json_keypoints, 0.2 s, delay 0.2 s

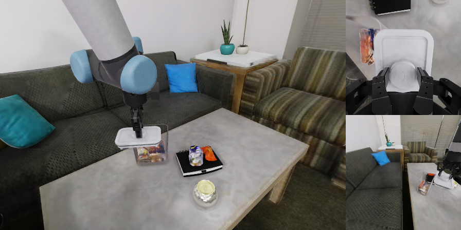R 616 140 231, 0 0 -100, -68 -74 0, 46. Camera 303 -309 576, 65 59 -48, 67 -74 -2
{"arm": {"points": [615.9, 140.0, 350.6, 638.3, 164.8, 230.7, 593.5, 116.1, 230.5]}}

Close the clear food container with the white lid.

{"arm": {"points": [663.0, 167.1, 342.3, 672.3, 177.0, 222.3, 654.6, 157.8, 222.2]}}
